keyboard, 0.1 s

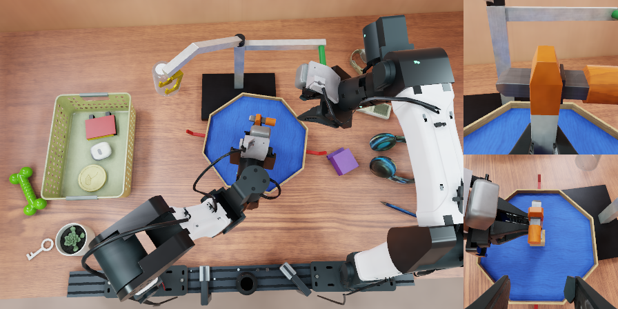R 140 609 302, -65 74 13, 17 -2 99, 44. L 51 732 309, 16 13 98, 99 -1 -16, 12. Camera 895, -1 95 32, 100 1 0

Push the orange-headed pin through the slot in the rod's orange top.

L> z38
